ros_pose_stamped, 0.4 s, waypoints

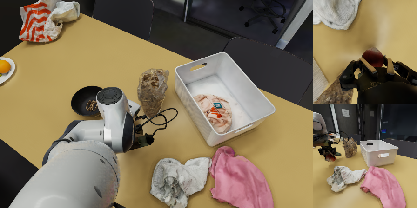R 369 237 76, 0 0 -100, -65 76 0, 70. Camera 157 -4 849, 47 23 -85, 44 -90 0
pose: {position: {x: 0.3686, y: 0.2370, z: 0.0756}, orientation: {x: -0.347, y: 0.938, z: -0.002, w: 0.001}}
gripper: {position: 0.0705}

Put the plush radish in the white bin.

pose: {position: {x: 0.3773, y: 0.1399, z: 0.1881}, orientation: {x: -0.188, y: 0.982, z: 0.012, w: -0.031}}
gripper: {position: 0.0301}
